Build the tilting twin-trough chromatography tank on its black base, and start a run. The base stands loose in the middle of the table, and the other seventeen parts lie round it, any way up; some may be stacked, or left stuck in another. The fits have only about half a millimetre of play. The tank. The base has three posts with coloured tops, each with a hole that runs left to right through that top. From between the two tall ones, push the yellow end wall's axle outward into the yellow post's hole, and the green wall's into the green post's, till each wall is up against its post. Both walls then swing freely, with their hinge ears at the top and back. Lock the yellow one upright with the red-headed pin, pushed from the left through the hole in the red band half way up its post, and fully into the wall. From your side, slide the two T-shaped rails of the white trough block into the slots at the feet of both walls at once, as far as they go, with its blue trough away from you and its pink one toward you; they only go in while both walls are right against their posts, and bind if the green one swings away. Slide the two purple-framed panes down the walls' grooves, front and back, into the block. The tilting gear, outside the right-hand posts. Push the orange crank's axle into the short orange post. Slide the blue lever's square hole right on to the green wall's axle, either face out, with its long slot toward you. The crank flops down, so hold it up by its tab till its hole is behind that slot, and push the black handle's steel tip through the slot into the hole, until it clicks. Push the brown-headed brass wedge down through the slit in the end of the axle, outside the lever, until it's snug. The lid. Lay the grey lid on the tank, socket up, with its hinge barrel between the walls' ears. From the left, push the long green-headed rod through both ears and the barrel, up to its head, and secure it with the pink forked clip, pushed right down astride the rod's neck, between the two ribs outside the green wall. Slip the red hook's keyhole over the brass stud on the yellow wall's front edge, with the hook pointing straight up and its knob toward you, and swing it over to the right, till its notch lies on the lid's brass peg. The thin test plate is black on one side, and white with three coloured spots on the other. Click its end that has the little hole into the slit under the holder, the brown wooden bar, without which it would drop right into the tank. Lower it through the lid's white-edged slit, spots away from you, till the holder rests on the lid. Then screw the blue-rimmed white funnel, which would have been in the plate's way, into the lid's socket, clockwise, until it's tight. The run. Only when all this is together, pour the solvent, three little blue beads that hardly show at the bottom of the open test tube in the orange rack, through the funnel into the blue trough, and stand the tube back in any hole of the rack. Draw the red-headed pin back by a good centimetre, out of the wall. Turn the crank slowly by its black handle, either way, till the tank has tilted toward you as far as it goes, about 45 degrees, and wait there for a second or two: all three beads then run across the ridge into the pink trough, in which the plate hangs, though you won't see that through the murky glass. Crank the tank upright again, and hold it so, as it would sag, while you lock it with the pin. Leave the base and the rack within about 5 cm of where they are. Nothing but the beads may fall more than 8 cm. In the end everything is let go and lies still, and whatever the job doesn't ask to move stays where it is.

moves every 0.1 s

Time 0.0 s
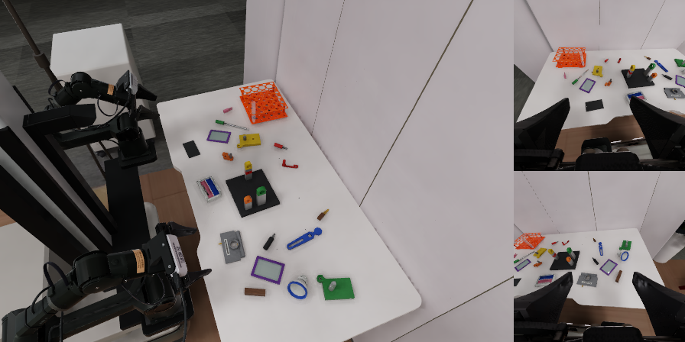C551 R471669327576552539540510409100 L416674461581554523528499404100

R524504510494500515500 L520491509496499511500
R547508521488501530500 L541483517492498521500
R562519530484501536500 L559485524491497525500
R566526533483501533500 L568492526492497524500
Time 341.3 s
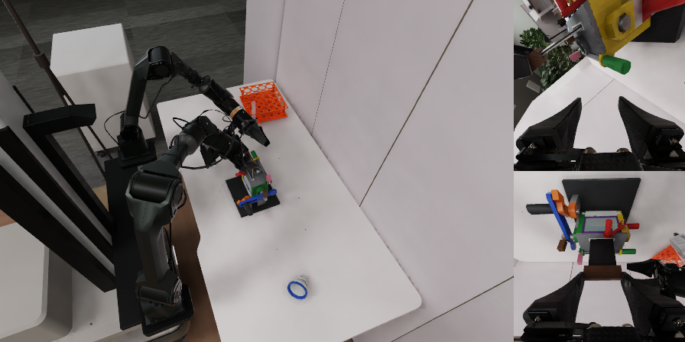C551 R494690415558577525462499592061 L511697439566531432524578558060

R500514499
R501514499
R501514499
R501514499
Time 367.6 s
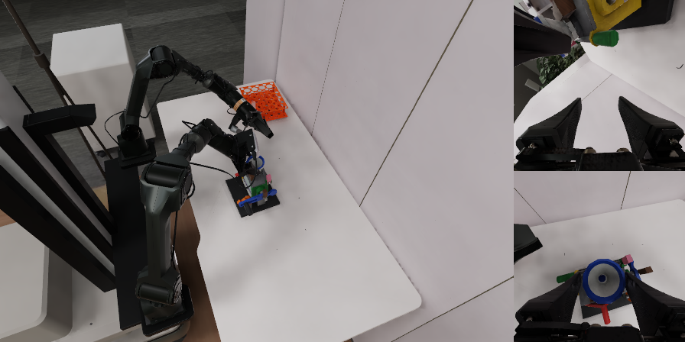C551 R504697416564577507512499401071 L514694447567531432523578558060

R501494500
R502494500501485499500
R502494501501469499500
R501496504501456498500
R502497505500452498500
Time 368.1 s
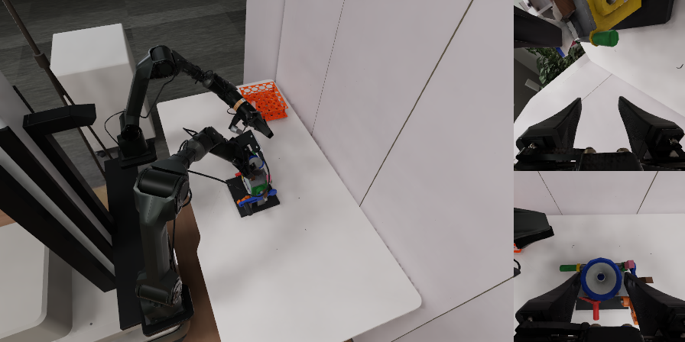C551 R504696416558577526541500409071 L514694447567531432523578558060

R501497505500452497500
R499498505500454498500
R499497505502467498500
R498498504502472499500
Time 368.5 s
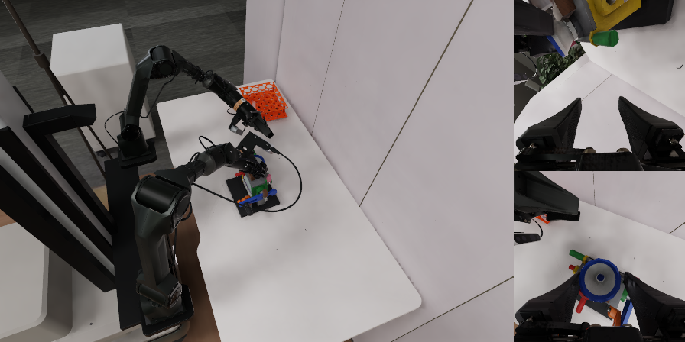C551 R504697417543578546575499433071 L514694447567531432523578558060

R499496503502477499500
R499496502501475498500
R501494503503477498500
R502495502502473498500
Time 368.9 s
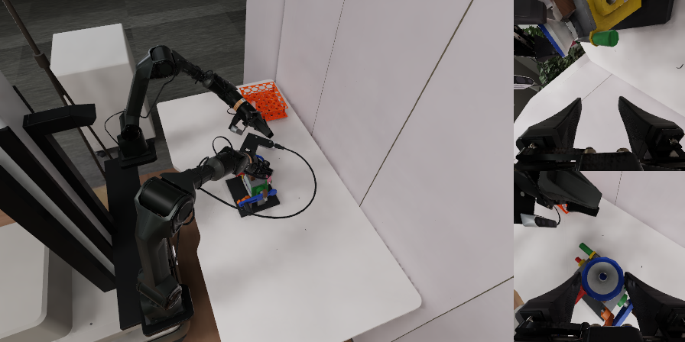C551 R503697418528578556589500455071 L514694447567531432523578558060

R502495503503477498500
R500497502502470498500
R500500502501463499500
R499501501500456499500
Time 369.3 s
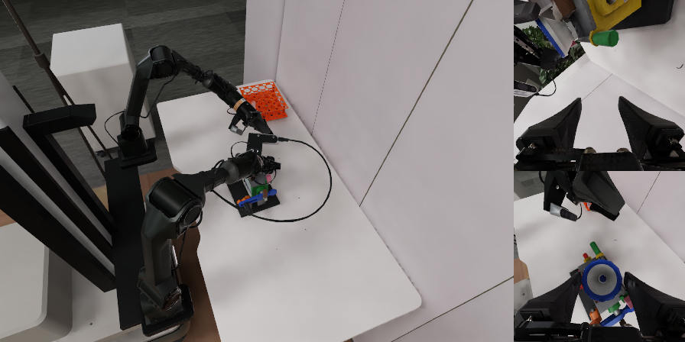C551 R503695419505577564600500492071 L514694447567531432523578558060

R499500500501469499500
R498501499501483500500
R499502499500495500500
hold
